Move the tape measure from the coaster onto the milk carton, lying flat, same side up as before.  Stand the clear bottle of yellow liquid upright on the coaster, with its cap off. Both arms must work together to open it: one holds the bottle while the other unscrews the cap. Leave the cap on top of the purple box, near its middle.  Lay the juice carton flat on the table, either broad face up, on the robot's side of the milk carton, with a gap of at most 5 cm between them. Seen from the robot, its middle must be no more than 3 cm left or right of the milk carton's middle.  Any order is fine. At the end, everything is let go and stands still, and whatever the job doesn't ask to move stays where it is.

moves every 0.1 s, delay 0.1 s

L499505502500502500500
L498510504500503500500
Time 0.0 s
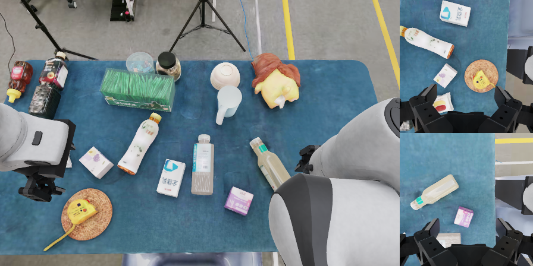C568 R559641271502600496494497400085e550552156 L434637282503600500495500400085e425553164

L494523510500508500500
L491537514500512501500
L490538512499511501500
L489544513498513501500
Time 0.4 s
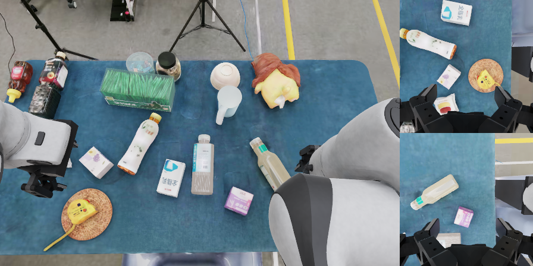C568 R559641271502600496494497400085e550552156 L433641285503600501489502401085e425552167

L488545514498514501500
L487548517499516502500
L487551517499517502500
L488553517499517502500
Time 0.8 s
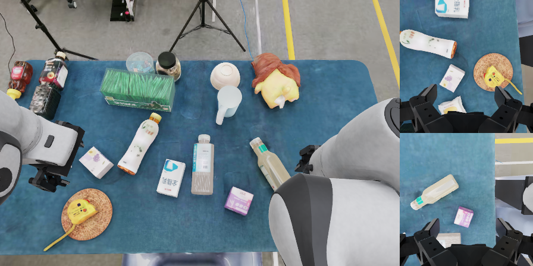C568 R559641271502600496494497400085e550552156 L429652290503600501477502403085e425548176

L489553517499517502500
L489553517498516502500
L489553517498516502500
L488553517498516502500
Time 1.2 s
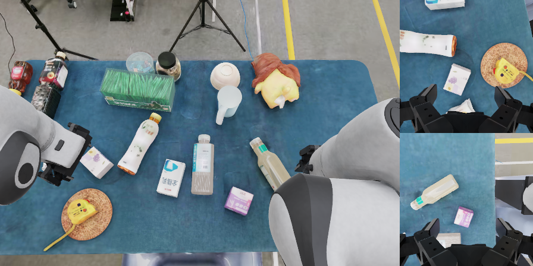C568 R559641271502600496494497400085e550552156 L427666295502600501463502407085e425546190

L488553517499516502500
L488553518499516502500
L489550518499515501500
L491539515498512501500
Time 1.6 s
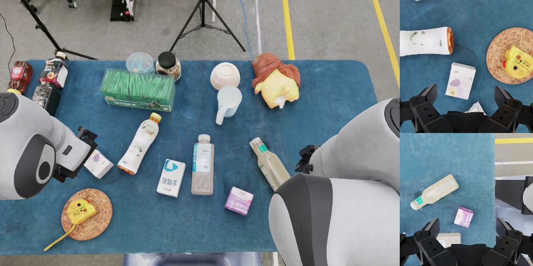C568 R559641271502600496494497400085e550552156 L423680299501600501450502413085e425545205

L493534514498510501500
L495529514499508500500
L497526513499507500500
L497524511499506499500
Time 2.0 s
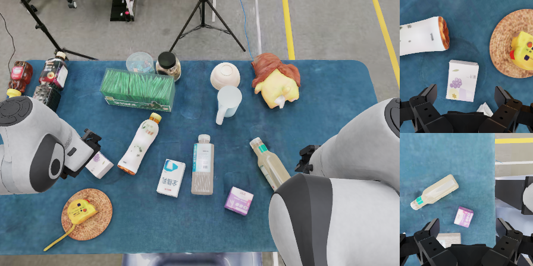C568 R559641271502600496494497400085e550552156 L421689302500600500442500419085e426547217

L497521509499505499500
L497519508499505500500
L498514506499504500500
L498513506500503500500
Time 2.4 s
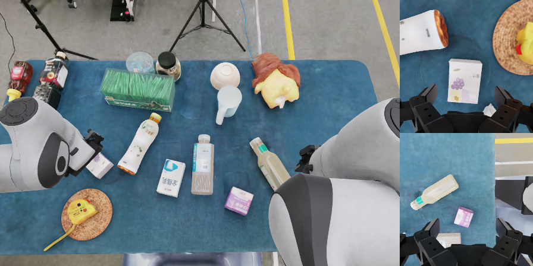C568 R559641271502600496494497400085e550552156 L420694304500600500438500421085e427548223

L498513506500503499500
L498514505500503499500
L498514505499503500500
L498512504
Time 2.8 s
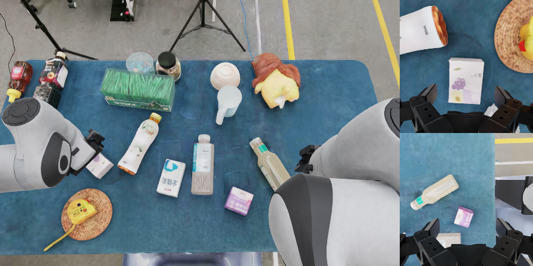C568 R559641271502600496494497400085e550552156 L420696305500600500436500423085e427549226

L499509504
L499507503
L500506502
L500506502
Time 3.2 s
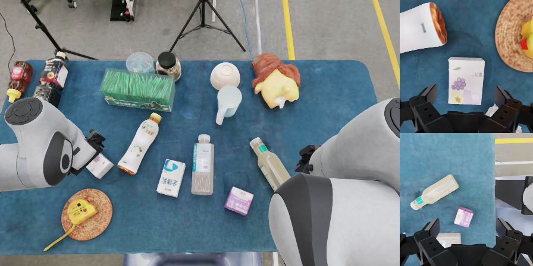C568 R559641271502600496494497400085e550552156 L420697305499600500436499423085e427550227

L500506502
L500505502
L500504501
L500502501
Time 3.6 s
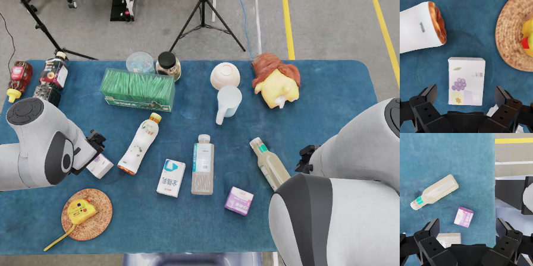C568 R559641271502600496494497400085e550552156 L420698305499600499435499424085e428550229

hold
hold
hold
hold
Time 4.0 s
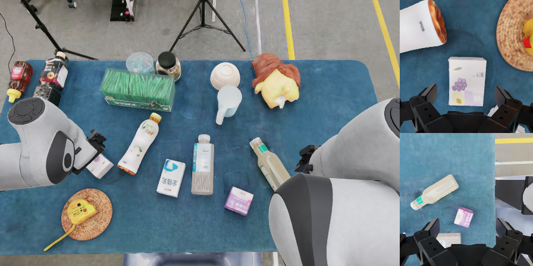C568 R559641271502600496494497400085e550552156 L419699306499600499435499424085e428551230

hold
L500507499
L499515499
L499524498
L500531498
L501530498
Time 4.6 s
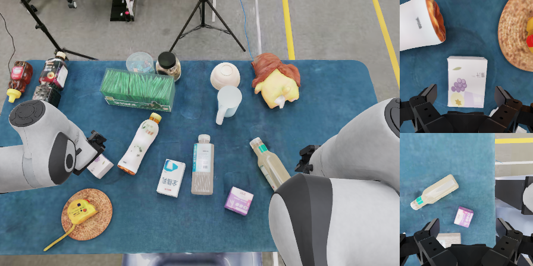C568 R559641271502600496494497400085e550552156 L419701306500600500435500424085e428551231

L502527499
L502520500
L501514502
L500508503
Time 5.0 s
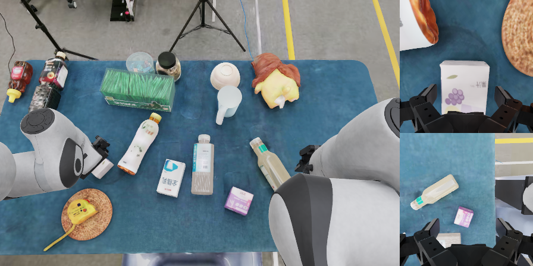C568 R559641271502600496494497400085e550552156 L419709305499600499435499424085e429555239

L500505503
L500503502
L501503501
L501502501501500499460
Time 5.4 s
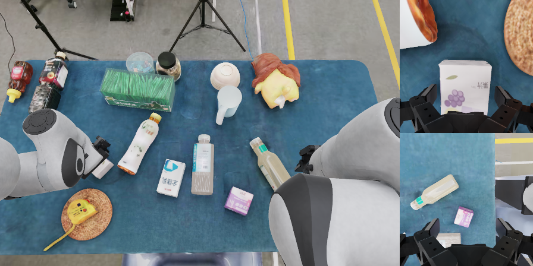C568 R559641271502600496494497400085e550552156 L419710305499600499435499424085e430556240

L502502501501500499460
L502502500500500499460
L501502500500500499460
L501502500500500499460
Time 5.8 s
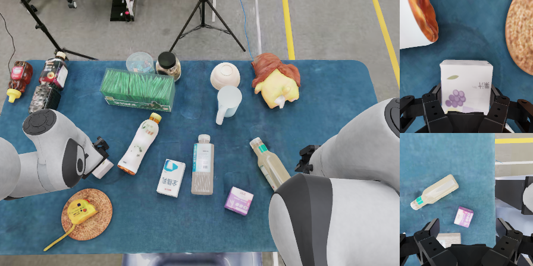C568 R559641271502600496494497400085e550552156 L419710306499600500435499424061e429556241

L501501500500500499460
L501502500500500499460
L501502499500500500460
L501502499
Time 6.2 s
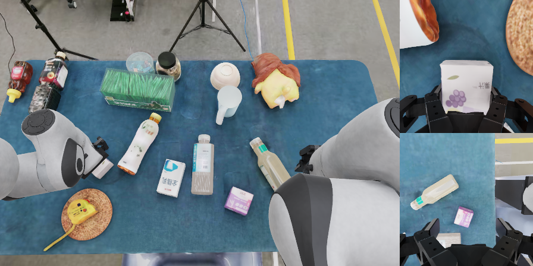C568 R559641271502600496494497400085e550552156 L419710306500600500435500424059e429556240

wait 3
L501497499
L501492499
L501477499
L501462499
L500447499
L500437498
L500442497
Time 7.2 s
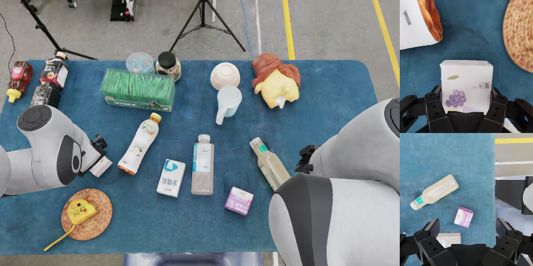C568 R559641271502600496494497400085e550552156 L419705307500600500434500425059e428554236

L501452494
L501468492
L501481490
L500489489
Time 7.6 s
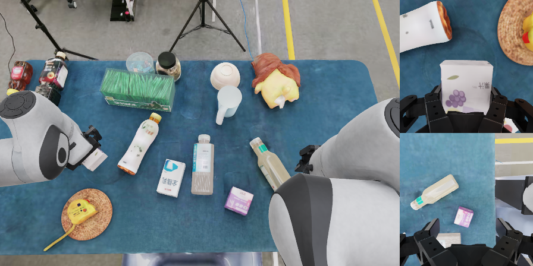C568 R559641271502600496494497400085e550552156 L419693308501600501434501425059e427549226

L500491489
L499491490
L500491493
L500491495
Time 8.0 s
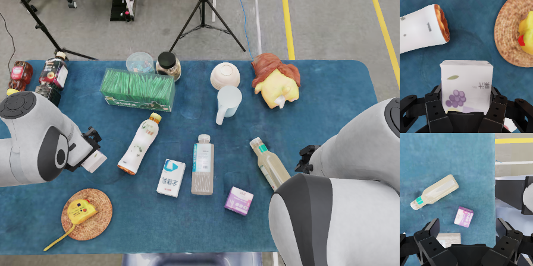C568 R559641271502600496494497400085e550552156 L419693306500600500435500424059e427549224

L500494497
L500497499
hold
L500502501
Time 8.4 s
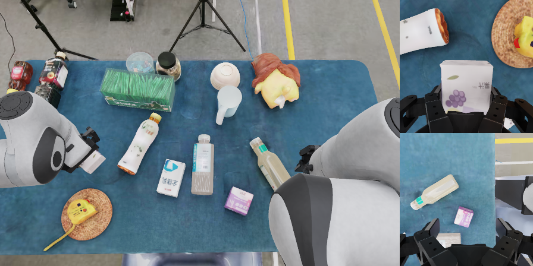C568 R559641271502600496494497400085e550552156 L419690305500600500435500424059e426548221

L500503501
L500503502
L500502502
L500502502
L500502502
L499502502
L499502502
L504502499
L509501496500499500490
L521499488500496500490
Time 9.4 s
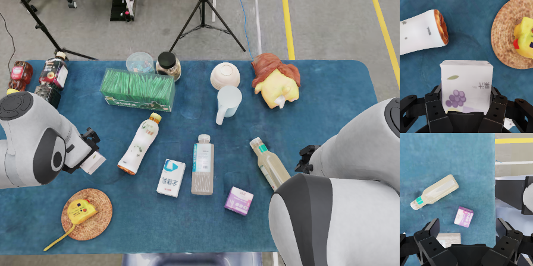C568 R559641271502600496494497400085e550552156 L420691305500600500435500424059e427548221

L531497480500494500490
L530496479500495499490
L534493475501494499490
L535490473502493499490
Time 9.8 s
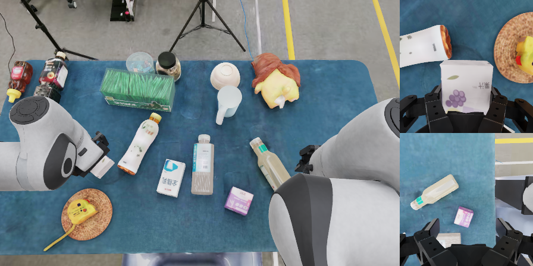C568 R559641271502600496494497400085e550552156 L427692301499600498439498421059e428547220

L537489470502492499490
L540488468503491499490
L540488467503491500490
L540489467503491500490
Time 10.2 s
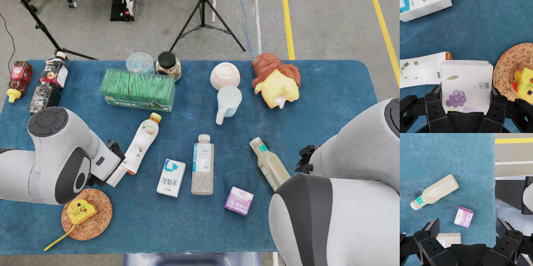C568 R559641271502600496494497400085e550552156 L438691294500600497446498416059e429546214

L539491467503492500490
L539494467503491499490
L538496468502491499490
L538498468502491499490
